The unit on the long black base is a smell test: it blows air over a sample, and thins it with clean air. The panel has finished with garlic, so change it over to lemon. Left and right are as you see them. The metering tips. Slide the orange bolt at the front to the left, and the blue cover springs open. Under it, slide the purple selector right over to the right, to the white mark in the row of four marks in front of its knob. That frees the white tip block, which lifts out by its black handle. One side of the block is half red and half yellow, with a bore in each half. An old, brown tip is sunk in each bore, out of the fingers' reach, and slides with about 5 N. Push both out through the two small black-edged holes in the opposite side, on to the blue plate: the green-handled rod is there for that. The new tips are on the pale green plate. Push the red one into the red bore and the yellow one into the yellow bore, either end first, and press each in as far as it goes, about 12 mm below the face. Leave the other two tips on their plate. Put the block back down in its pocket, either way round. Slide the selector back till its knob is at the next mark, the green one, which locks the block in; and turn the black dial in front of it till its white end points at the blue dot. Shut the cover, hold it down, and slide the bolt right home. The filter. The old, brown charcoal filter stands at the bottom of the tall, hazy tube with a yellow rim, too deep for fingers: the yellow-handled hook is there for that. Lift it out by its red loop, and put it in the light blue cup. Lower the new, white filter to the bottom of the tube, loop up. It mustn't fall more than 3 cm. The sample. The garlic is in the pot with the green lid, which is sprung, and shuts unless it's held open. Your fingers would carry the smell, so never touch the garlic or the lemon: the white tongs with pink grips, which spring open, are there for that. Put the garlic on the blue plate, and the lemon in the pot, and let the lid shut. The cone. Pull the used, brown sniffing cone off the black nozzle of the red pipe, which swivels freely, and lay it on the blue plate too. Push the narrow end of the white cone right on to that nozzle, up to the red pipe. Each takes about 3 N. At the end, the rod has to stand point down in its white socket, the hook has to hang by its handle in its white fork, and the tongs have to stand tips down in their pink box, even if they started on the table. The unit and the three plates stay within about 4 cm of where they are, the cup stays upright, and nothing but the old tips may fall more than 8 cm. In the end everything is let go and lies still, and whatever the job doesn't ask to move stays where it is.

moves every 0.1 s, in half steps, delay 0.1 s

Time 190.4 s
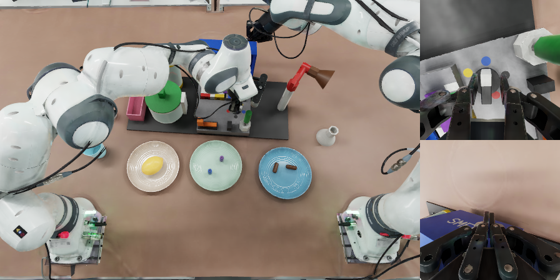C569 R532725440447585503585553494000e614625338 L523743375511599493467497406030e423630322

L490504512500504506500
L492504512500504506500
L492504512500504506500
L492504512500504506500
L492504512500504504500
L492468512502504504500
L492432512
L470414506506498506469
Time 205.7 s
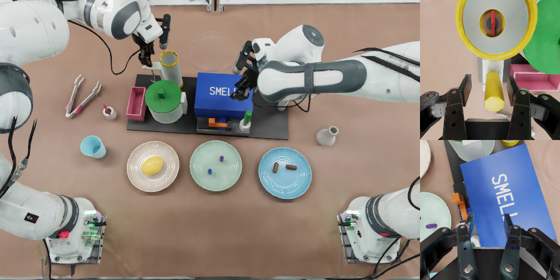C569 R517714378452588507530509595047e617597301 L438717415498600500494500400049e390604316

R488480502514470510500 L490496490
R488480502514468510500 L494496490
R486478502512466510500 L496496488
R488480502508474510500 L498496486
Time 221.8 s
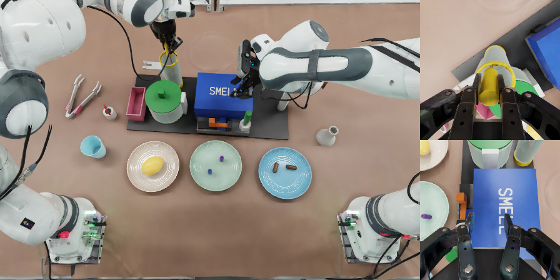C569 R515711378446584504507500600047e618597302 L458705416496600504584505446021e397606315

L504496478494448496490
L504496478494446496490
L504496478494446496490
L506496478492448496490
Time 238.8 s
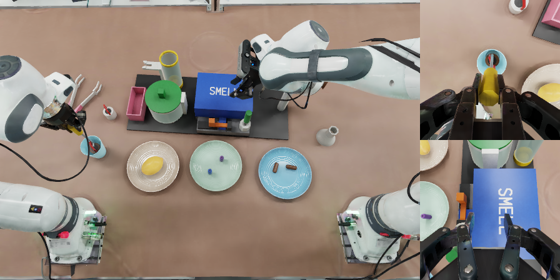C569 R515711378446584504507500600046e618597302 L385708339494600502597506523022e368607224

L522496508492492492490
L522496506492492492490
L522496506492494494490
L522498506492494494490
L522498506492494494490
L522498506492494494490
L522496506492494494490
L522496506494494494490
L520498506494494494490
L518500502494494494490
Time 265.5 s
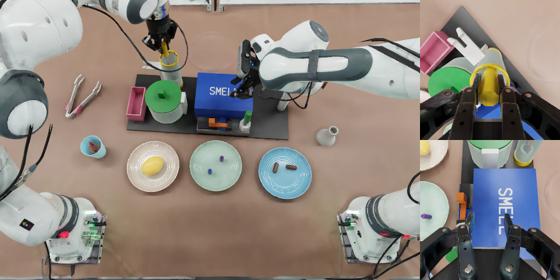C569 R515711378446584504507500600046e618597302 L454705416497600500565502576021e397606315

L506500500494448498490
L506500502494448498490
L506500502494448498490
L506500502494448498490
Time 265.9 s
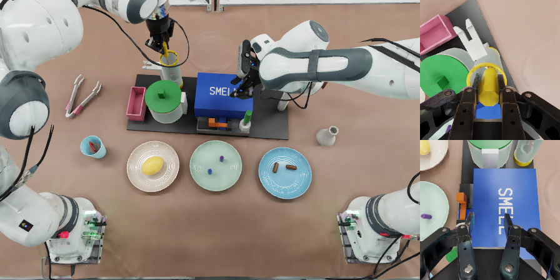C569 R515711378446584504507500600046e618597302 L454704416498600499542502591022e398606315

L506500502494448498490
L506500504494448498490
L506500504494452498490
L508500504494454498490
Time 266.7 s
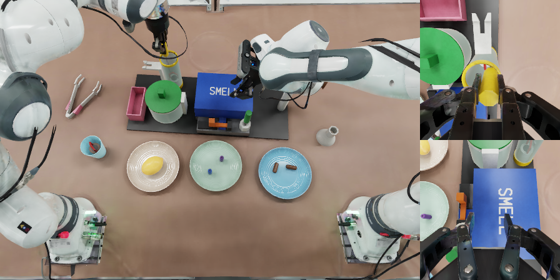C569 R515711378446584504507500600046e618597302 L454704416499600499507501600022e398606314

L508502502494498498490
L508502502494498498490
L508502502494500498490
L512502504
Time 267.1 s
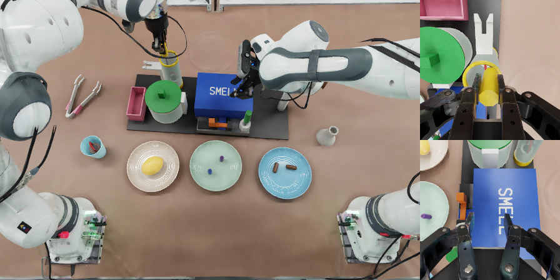C569 R515711378446584504507500600046e618597302 L453704416499600497506503600022e398606314

L512502504
L514504504
L514504506
L514482506
L514462506
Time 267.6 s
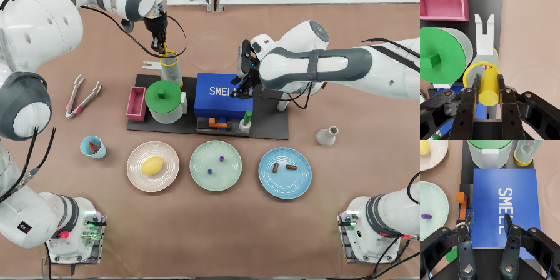C569 R515711378446584504507500600046e618597302 L453704416499600497506503600022e398606314

L514436504
L514416504
L514386500
L512364496
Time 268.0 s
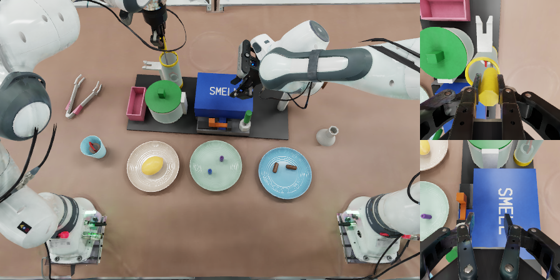C569 R515711378446584504507500600046e618597302 L454694417499600497506504600022e398606314

L510348494
L508342494
L486366496
L466394498
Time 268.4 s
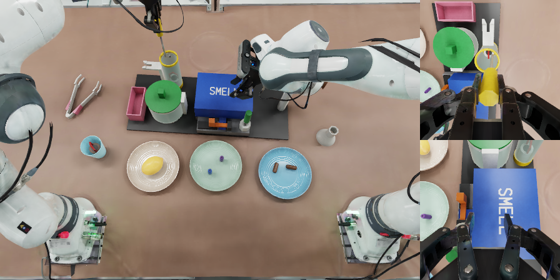C569 R515711378446584504507500600046e618597302 L453669415499600497505503600022e396604312

L440444499
L422480499
L410502497
L404514491498506498490
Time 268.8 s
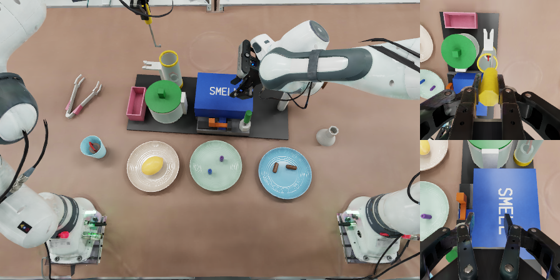C569 R515711378446584504507500600046e618597302 L444664417499600497504503600022e393602310

L404518485498506498490
L408518483500506498490
L414530483502508498490
L420540485502508498490
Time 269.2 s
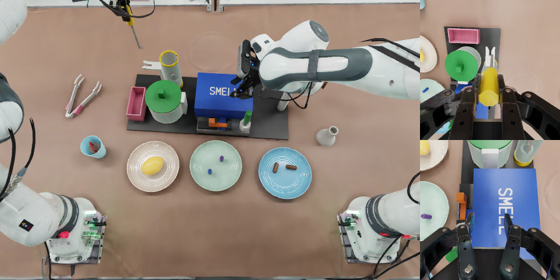C569 R515711378446584504507500600046e618597302 L429666416499600495503505600022e388599307

L436562485502508498490
L450578486502508498490
L472590488504508498490
L488596488504508498490
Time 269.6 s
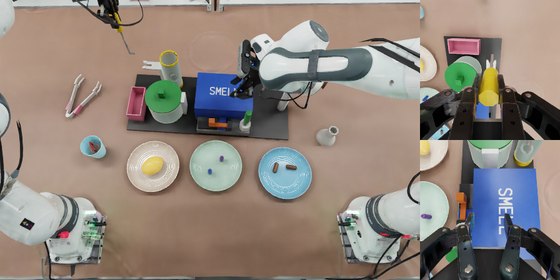C569 R515711378446584504507500600046e618597302 L420678416500600495503505600022e385598305

L496596488504508498490
L500594490502508498490
L502592492502508498490
L506592494502508498490
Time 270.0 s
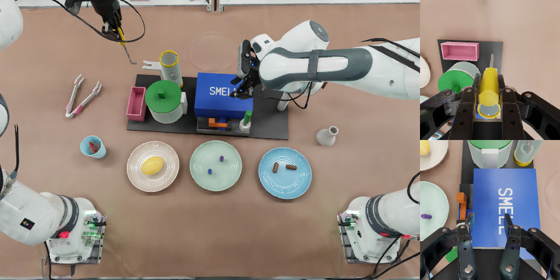C569 R515711378446584504507500600046e618597302 L419691414499600495503505600022e385598305

L514592498502508498490
L522586500502508498490
L524564502502508498490
L528554504502506498490
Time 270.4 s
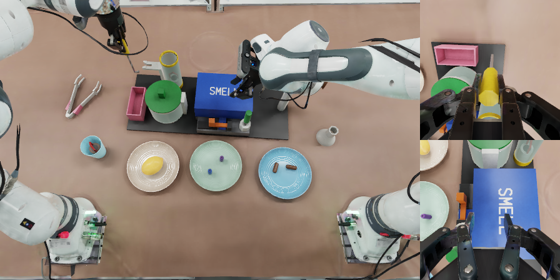C569 R515711378446584504507500600046e618597302 L419702414499600495504505600022e386598306

L530544504502506498490
L530538504502506496490
L528534502
L526530502
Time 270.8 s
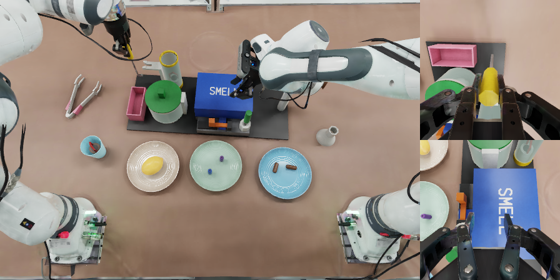C569 R515711378446584504507500600046e618597302 L422707414498600496505504600022e388600308

L526528502
L526526502
L526528502
L528528500
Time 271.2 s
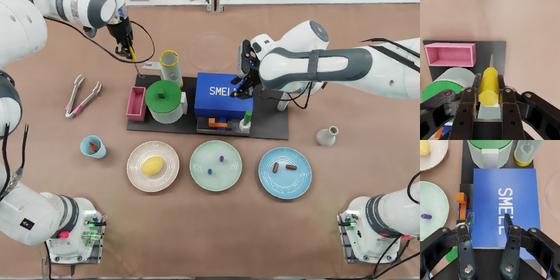C569 R515711378446584504507500600046e618597302 L423709414499600496506504600022e388600309

L526526500
L522520500
L520514502
L518512502
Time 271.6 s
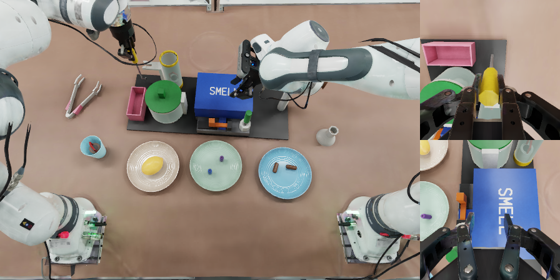C569 R515711378446584504507500600046e618597302 L424711414499600496506504600022e389601310

L516510502
L516510502
L516510502
L516510502
L516510502
L514510502
L510508500
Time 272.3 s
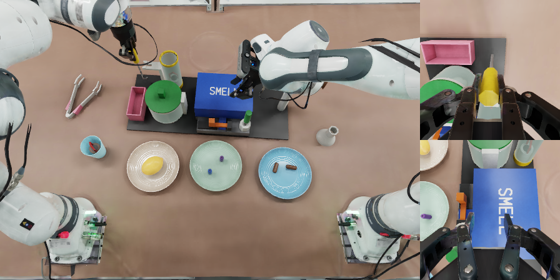C569 R515711378446584504507500600046e618597302 L425712414500600496506504600022e389601310

L504504502
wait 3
L506500500
L514500500
L522500498
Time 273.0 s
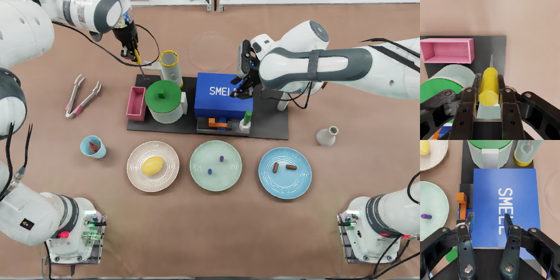C569 R515711378446584504507500600046e618597302 L427712414500600496507504600022e389601310

L530502500
L534502500
L538502502
L540500504
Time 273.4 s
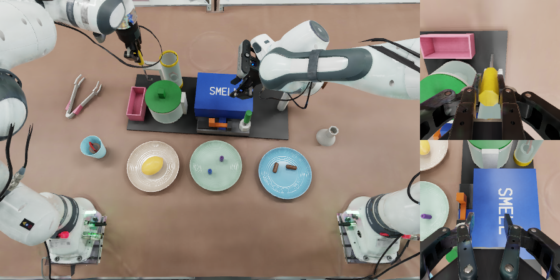C569 R515711378446584504507500600046e618597302 L431713413501600496508504600022e390601310

L542500506
L542500504
L546500500
L538500498
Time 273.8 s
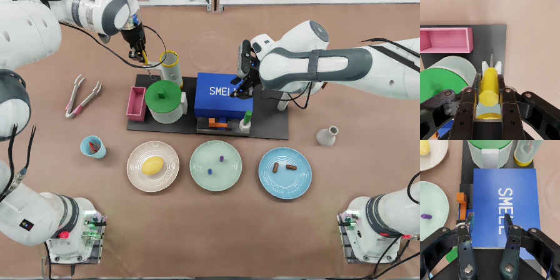C569 R515711378446584504507500600046e618597302 L436713413501600497508502600022e392602311

L526498500
L512504502
L504510502
L502516502
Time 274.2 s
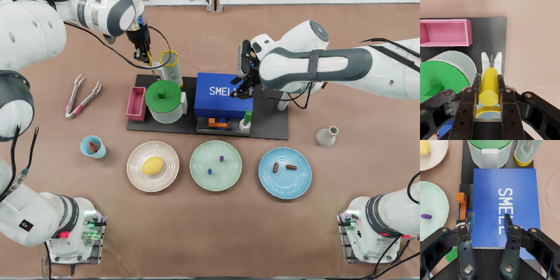C569 R515711378446584504507500600046e618597302 L437714413501600497508502600022e393603311

L500520502
L500518502
L498518502
L498516502
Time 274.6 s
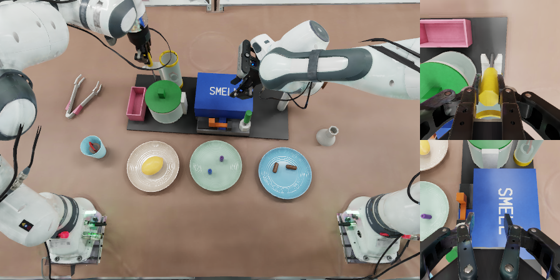C569 R515711378446584504507500600046e618597302 L437716413501600497508503600022e393603312

L498512502
L498508502
L498506502
L498506502
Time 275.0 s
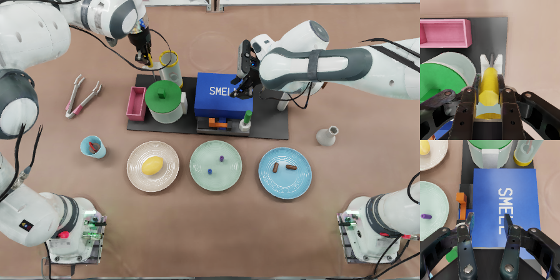C569 R515711378446584504507500600046e618597302 L437717413501600497507503600022e393603313

L498506502
L498506502
L498506502
L498506502
L498506502
L498506502498498502525
L498506502498498502525
L498506502498500502525
L498504502498500502519
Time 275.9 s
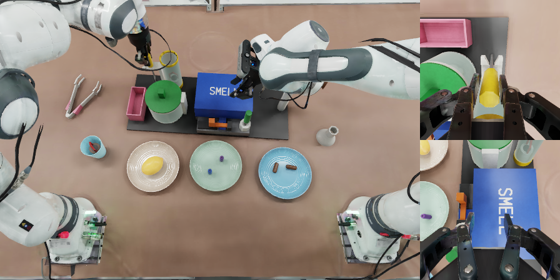C569 R515711378446584504507500600046e618597302 L437719413500600496506504600039e394604313

L502494504500500500507
L502484506
L504480506
L504480506
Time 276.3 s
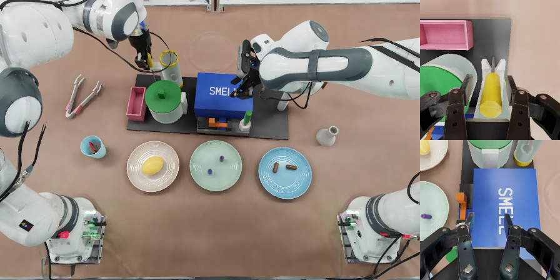C569 R515711378446584504507500600046e618597302 L437720413500600495506505600046e394604314

L504480506
L504482504
L504482504
L504482504
L492444504
L480408504502502500500
L454398498500512500500
L430398489500520500500
L434424483500522500500
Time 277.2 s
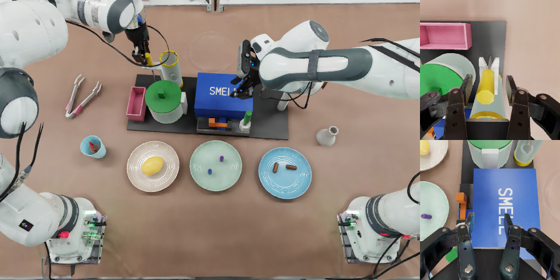C569 R515711378446584504507500600046e618597302 L434711415500600496508504600046e392603312

L422454477500530500500
L414478469500538502500
L406498459500548502536
L402506453502554502536
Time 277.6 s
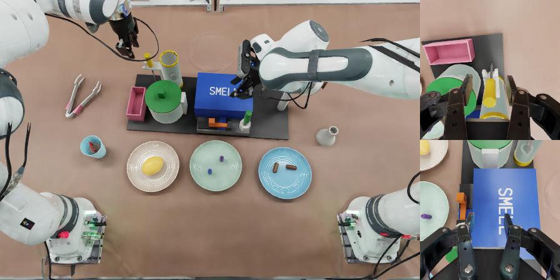C569 R515711378446584504507500600046e618597302 L422708414501600494525505597052e387600309

L404510449504558502536
L410512447506560500524
L414514445506560502513
L416514445506562502500
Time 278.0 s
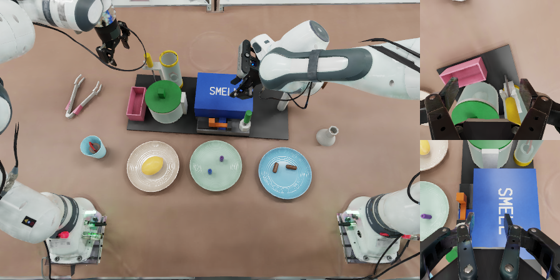C569 R515711378446584504507500600046e618597302 L411711410501600494546504588082e384598306

L418514447506562502500
L418514447506562502500
L418514447506562502500
L418514447506562502500
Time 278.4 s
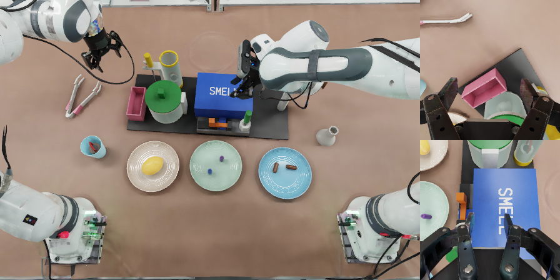C569 R515711378446584504507500600046e618597302 L399717405501600495571503570082e380596303

L418512447506562502500
L420512449508562502500
L420512449508564502500
L422514447506564500500
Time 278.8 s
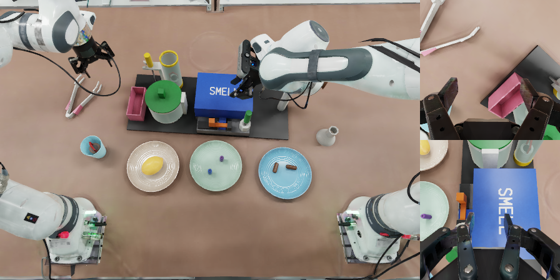C569 R515711378446584504507500600046e618597302 L389721402500600496586502550082e377595301

L422514447506564500500
L424514447506562500500
L426514449506562500500
L428512447506562502500
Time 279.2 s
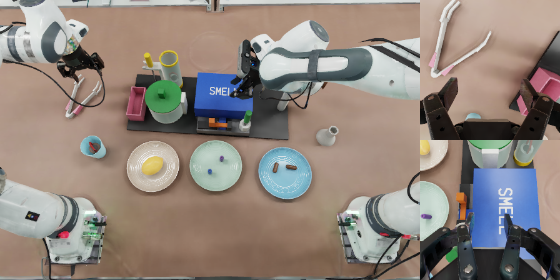C569 R515711378446584504507500600046e618597302 L378726397500600497597500524082e375594299

L430512449506562500500
L430512449506562500500
L430514449506564500500
L430514449506562500500
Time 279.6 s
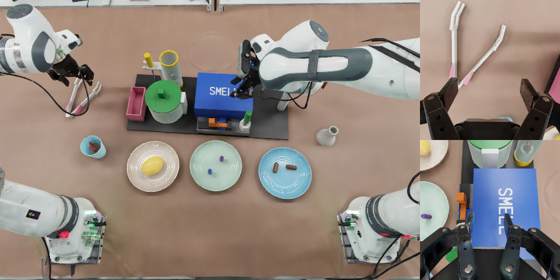C569 R515711378446584504507500600046e618597302 L366731392500600498600500493082e372594298

L434522449506560500500
L438530451504556500500
L460522462504542500500
L474530470504530500500
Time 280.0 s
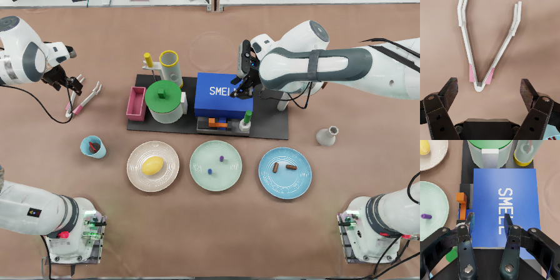C569 R515711378446584504507500600046e618597302 L357736387500600498596500472082e371594298

L484534478504522498500
L486540482504520498500
L488538484502516500500
L490536486502512500500
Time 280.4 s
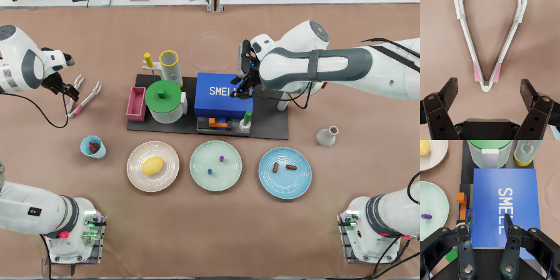C569 R515711378446584504507500600046e618597302 L354741385500600499594500465082e371595301

L494530490502510500500
L496524492502508498500
L498522490502508498500
L498520492502508498500
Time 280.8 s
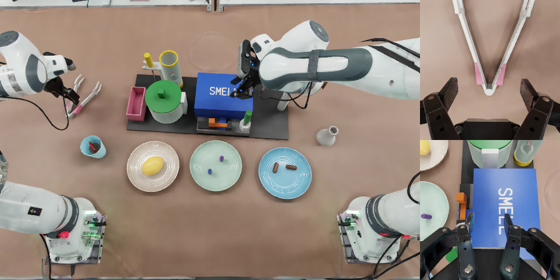C569 R515711378446584504507500600046e618597302 L352745384500600499593500464082e371596304

L500518492502508500500
L500518492502508500500
L504512494502508498500
L504506494502508498500
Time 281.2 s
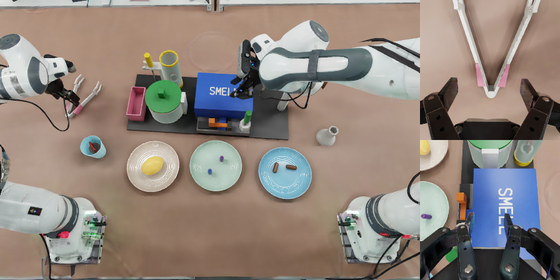C569 R515711378446584504507500600046e618597302 L352748384499600499593500464082e371597306

L506502494504508498500
L506498496504506498500
L506498496504506498500
L506498494502506498500
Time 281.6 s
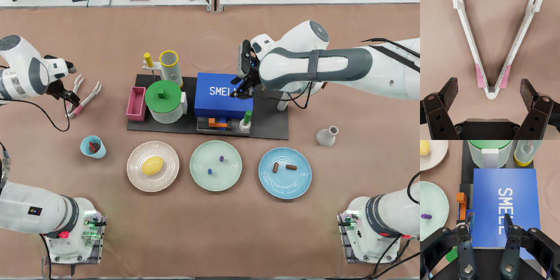C569 R515711378446584504507500600046e618597302 L352748384500600499593500464082e371597307

L506498494502508498500
L508498494502508498500
L508498494502508498500
L508498494502508498500
L506498494502508498500
L506498494502506498500
L506498494502506498500
L508498494502506498500
L508498494502508498500
L508498494502508498500
L508498494502508498500
L506498494502506498500
L506498494502506498500
L506498494
L506498494
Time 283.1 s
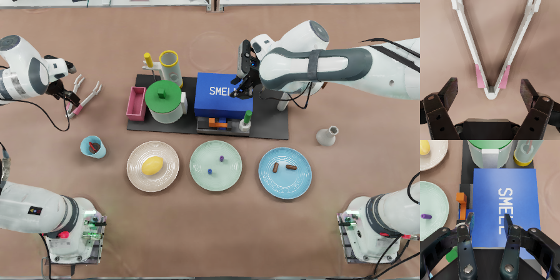C569 R515711378446584504507500600046e618597302 L352748384500600499593500463082e371597307

L506498494
L504498494
L504498492
L502496494
